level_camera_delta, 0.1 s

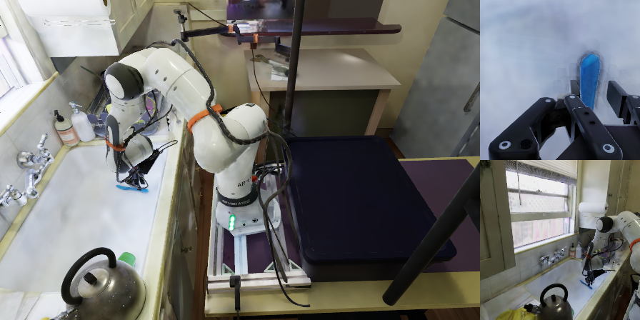R -472 988 928, 1 100 1, -20 1 -98, 32. Camera 852, 0 67 75, 100 0 0

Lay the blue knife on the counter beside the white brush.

R496512500499497501499
